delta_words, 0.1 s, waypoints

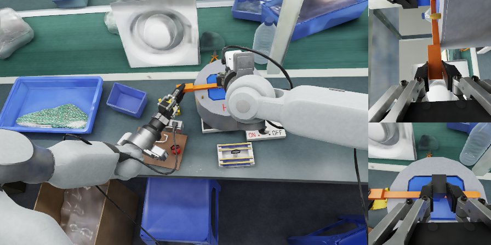R 58 649 484, -3 70 71, 100 0 5, 22. L -90 699 478, 53 0 85, 0 100 0, 20. Camera 850, -11 89 45, 99 12 0

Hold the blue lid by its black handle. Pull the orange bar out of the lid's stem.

R left 1 tipnear 1 close 22 L left 38 up 2 near 2 tipaway 0 close 20
